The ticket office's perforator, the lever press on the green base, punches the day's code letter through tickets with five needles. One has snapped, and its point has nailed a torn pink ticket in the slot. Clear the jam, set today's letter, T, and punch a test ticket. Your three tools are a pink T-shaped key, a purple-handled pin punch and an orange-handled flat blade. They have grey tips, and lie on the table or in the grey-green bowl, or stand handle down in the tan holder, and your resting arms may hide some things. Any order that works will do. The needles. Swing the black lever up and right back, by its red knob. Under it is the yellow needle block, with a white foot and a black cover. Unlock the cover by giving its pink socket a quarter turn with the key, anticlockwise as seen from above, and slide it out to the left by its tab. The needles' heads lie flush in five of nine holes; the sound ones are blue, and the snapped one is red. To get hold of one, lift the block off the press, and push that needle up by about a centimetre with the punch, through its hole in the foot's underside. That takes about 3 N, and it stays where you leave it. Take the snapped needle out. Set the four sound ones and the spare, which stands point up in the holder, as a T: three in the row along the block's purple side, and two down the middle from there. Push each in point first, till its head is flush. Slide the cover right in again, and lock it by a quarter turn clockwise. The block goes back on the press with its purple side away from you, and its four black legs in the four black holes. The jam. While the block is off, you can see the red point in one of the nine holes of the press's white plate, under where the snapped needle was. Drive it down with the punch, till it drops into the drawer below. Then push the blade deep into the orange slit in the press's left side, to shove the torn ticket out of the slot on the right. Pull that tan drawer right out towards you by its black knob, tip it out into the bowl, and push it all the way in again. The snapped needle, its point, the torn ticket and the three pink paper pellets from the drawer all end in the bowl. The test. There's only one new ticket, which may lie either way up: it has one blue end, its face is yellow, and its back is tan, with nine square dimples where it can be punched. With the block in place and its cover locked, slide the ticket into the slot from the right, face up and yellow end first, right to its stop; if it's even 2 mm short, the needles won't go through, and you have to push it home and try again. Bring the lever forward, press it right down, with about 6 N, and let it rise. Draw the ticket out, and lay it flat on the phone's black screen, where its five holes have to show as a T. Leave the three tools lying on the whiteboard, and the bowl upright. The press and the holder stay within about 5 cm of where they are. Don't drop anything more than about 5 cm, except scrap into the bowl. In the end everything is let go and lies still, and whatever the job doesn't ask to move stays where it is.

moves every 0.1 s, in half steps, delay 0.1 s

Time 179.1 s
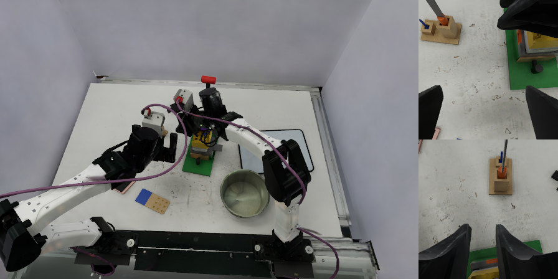C558 R468694390415541532537504593025 L458688364521551583597501475091

R448496563520514516500
R457496555517514515500
R464486550519514514500
R464478550520514516500
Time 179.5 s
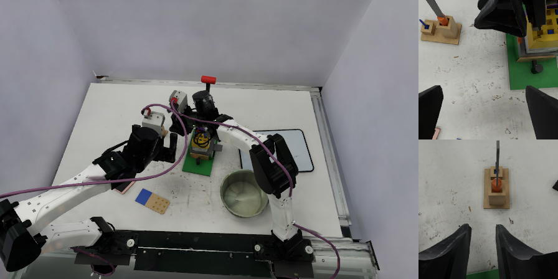C558 R462700395414538534538505592025 L458688364521551583597501475091

R466480546519512514500
R471482540518512512500
R475480538517512511500
R478476536518512510500
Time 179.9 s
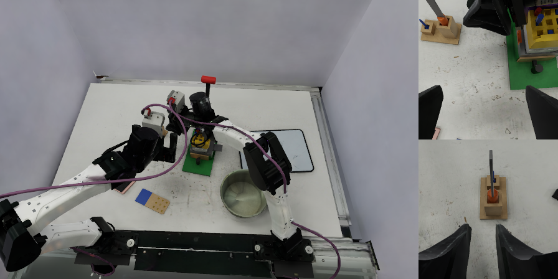C558 R458703397413535535539506592025 L458688364521551583597501475091

R478476536518512510500
R479476533518512510500
R480478535515512509500
R485476532515512509500
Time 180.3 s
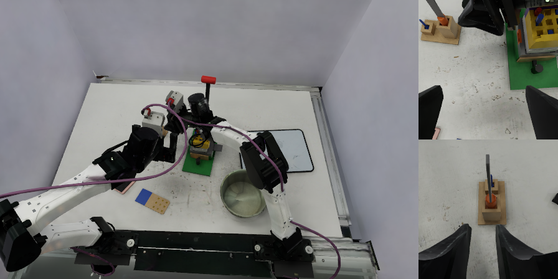C558 R457704399413533536539505592025 L458688364521551583597501475091

R488472529516512506500
R490468525516512506500
R492468524516510506500
R492468524516510506500
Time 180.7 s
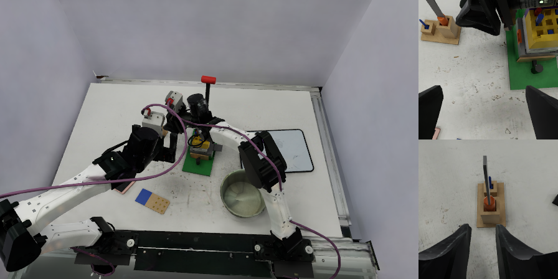C558 R456705399413532536540506592025 L458688364521551583597501475091

R492470524516510506500
R493472522513510506500
R497478517509508503500
R498486511506504501500
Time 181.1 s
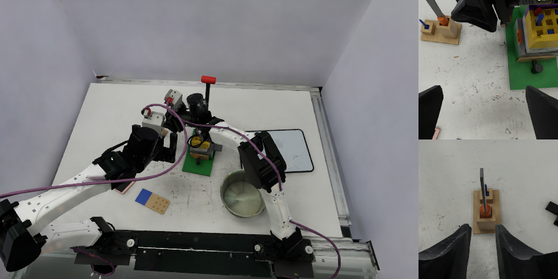C558 R454702401413528540543501590025 L458688364521551583597501475091

R502496506
hold
R503506498
R503508498
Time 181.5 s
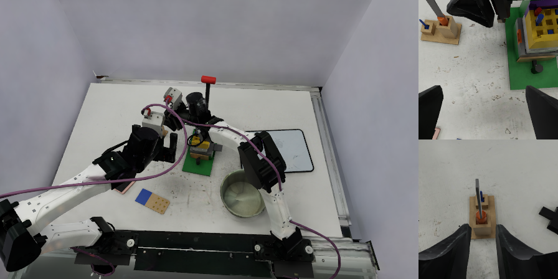C558 R454700402413527542544500590025 L458688364521551583597501475091

R503506498
R503506498
R503506498
R503506498
R503506498
R503506498
R482518505501498502500
R459526510502494503500
R446532516503494505500
R439526513506492506500
R447510506506492506500
R454492506507494507500
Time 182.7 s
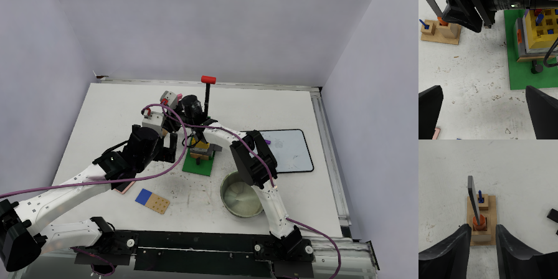C558 R449709405413529540542501591025 L458688364521551583597501475091

R468480506508496509500
R478480503507498507500
R484484498506498506500
R486486497505498504500
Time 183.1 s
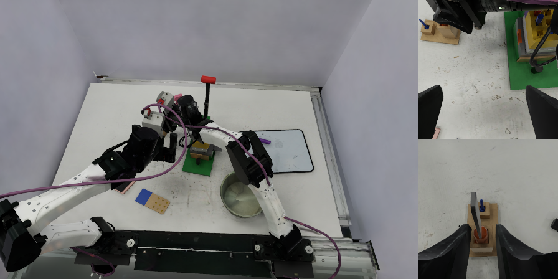C558 R446709406412527540541500591025 L458688364521551583597501475091

R486486497505498504475
R486486497505498504475
R487486499503498505485
R492488503
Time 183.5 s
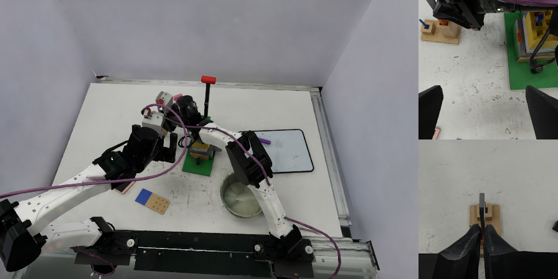C558 R445709405412526539541500591003 L458688364521551583597501475091

R495486503
R497488502
R497478502
R497468502
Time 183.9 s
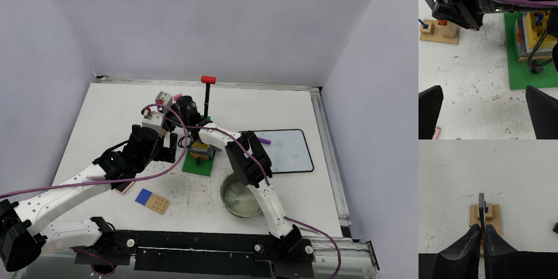C558 R444709406412526539541500591003 L458688364521551583597501475091

R496460501
R499458498
R499458496
R504456495
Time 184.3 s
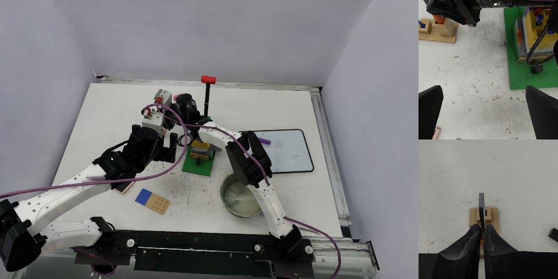C558 R443705407411524540540499591003 L458688364521551583597501475091

R504450495
R504446492
R504440492
R506436491
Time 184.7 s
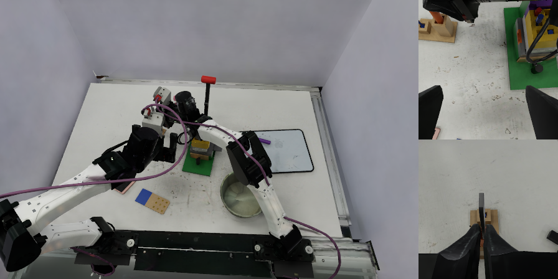C558 R443703407411525539540500591003 L458688364521551583597501475091

R506422491
R508408490
R508392490
R510380489
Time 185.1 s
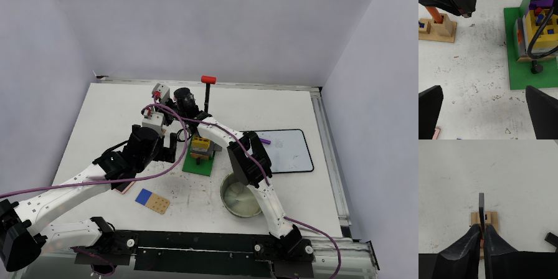C558 R443700408412526539540500591003 L458688364521551583597501475091

R511392488
R512412485
R515438483
R514458481
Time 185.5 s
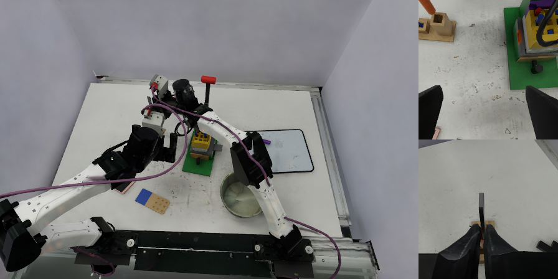C558 R442690408411523539540499591003 L458688364521551583597501475091

R513466484
R512464485
R510462486
R508468490
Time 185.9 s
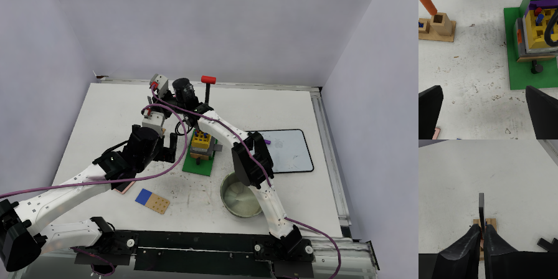C558 R443688407411525539540500592003 L458688364521551583597501475091

R504484495
R502506499
R500522500
R498526501
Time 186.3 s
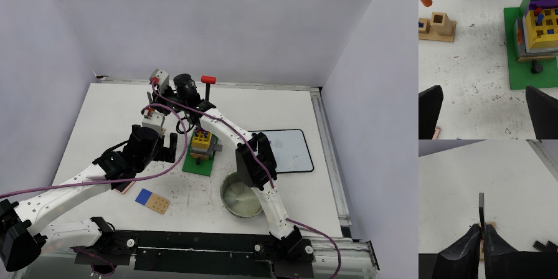C558 R444682406411523540540499591003 L458688364521551583597501475091

R498522501
R498522501
R498522501
R498522501
R498520501
R498520501
R514516488489502502497 L515488490504504499500
R530512476480502506497 L531476482509510496500
R549502461470504513497 L553458468516518495500
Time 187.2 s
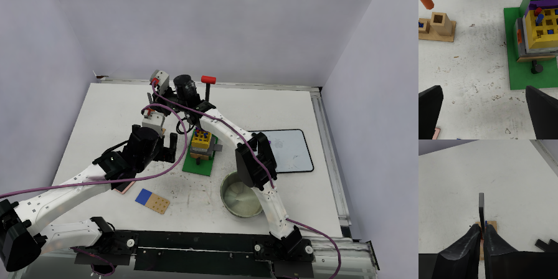C558 R445689404412527538541504591003 L458687364521551584597501475091

R563452454469504523497 L567446460521524491500
R554402462483504528497 L558448469521520491500
R559376473487506535497 L558444472522520490460
R562384474484508534497 L561442472523520492460
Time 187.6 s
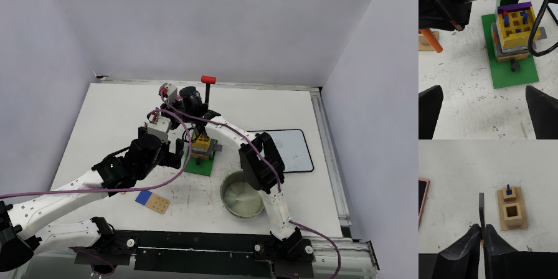C558 R451694396412532534542522588003 L466682358532544584594500465085

R557418470481506529497 L558446472522520493460
R561436465474506526497 L564440470522520490485
R561440462473506528497 L564434470526520488490
R556442465478504524497 L559434473523518487500
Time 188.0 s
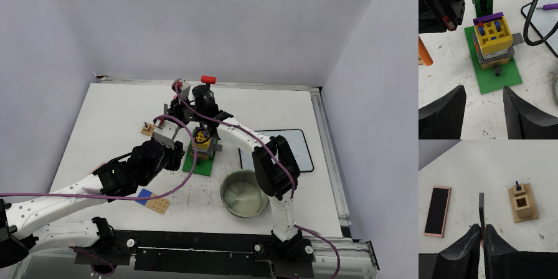C558 R460687390410527534543540581003 L475676353543536583589502454039

R561432462474504526497 L541448483518512491500
R566426459474506529497 L521462496512506492500
R555436464478504524497 L512474500508502495500
R560438460476504525497 L511480498507502496500
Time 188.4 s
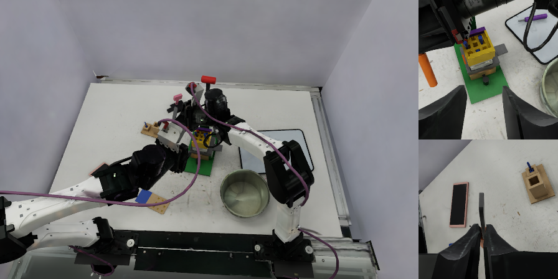C558 R468684383409525533542557571003 L479672351548530583586502449039

R561438458473504528497 L511482498504502495500
R554452462477504523497 L509482496504502495500
R557450463477504523497 L509484496
R550446467479504523497 L508488497
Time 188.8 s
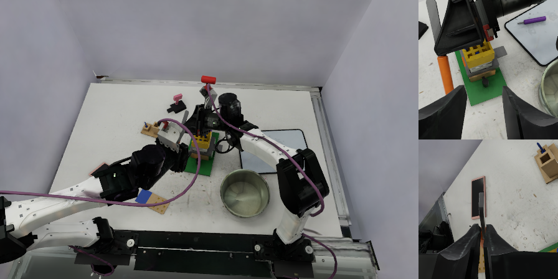C558 R475681377408522533538570560003 L480671351549528583586502449039

R552454463478502521497 L504494499
R541458475485502517497
R535458480488502515497
R531464482492502513497
